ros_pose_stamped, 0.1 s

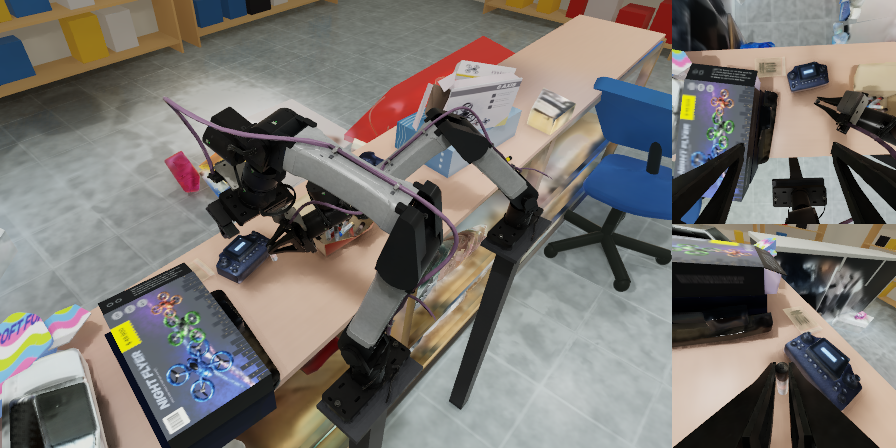R 340 250 108, 45 79 -41, 89 -43 14, 12. L 274 351 294, 44 -1 -90, -2 -100 0, 90. Camera -289 714 857, 51 -55 -66, -73 -68 0
right_pose: {position: {x: 0.3404, y: 0.2500, z: 0.1077}, orientation: {x: -0.693, y: -0.477, z: -0.487, w: 0.236}}
right_gripper: {position: 0.0124}
left_pose: {position: {x: 0.2735, y: 0.3514, z: 0.2941}, orientation: {x: 0.974, y: -0.012, z: 0.224, w: 0.003}}
left_gripper: {position: 0.0896}

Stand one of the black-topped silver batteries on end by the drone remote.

right_pose: {position: {x: 0.3489, y: 0.2781, z: 0.0954}, orientation: {x: -0.701, y: -0.393, z: -0.524, w: 0.282}}
right_gripper: {position: 0.0000}
